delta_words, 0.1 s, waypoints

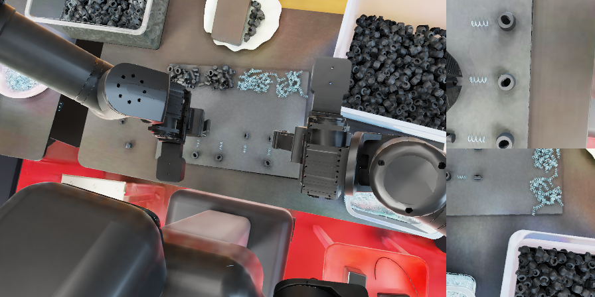R 61 670 80, 2 98 20, 99 1 -13, 94. L -196 825 128, 0 100 0, -99 0 13, 8. Camera 850, -16 98 10, 99 16 0

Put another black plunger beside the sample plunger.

R right 0 tipaway 0 L right 1 down 2 away 2 tipaway 0 close 8
